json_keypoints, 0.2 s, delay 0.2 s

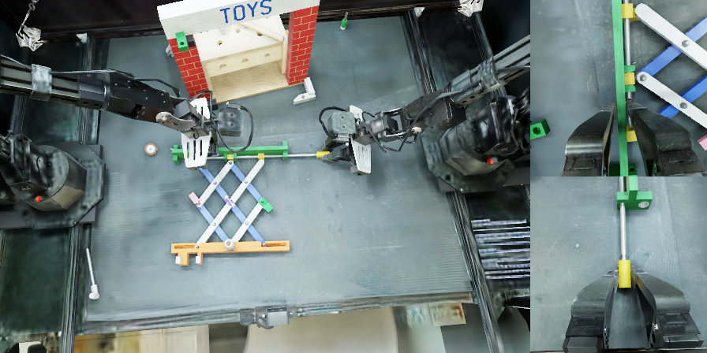R 25 -142 14, 4 68 -73, 100 -5 0, 12. L 49 109 34, -2 -34 -94, -100 5 0, 9. Camera -290 14 818, 32 -2 -95, -8 -100 -1
{"right": {"points": [20.7, -224.0, 101.9, 9.0, -141.4, 14.2, 41.3, -143.2, 14.2]}, "left": {"points": [51.0, 148.8, 147.2, 34.6, 109.3, 34.2, 63.5, 107.8, 34.2]}}

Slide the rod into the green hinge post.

{"right": {"points": [20.9, -216.6, 101.3, 12.8, -134.5, 13.3, 37.9, -135.8, 13.3]}, "left": {"points": [48.9, 148.7, 146.4, 36.9, 109.0, 33.4, 56.8, 108.0, 33.4]}}
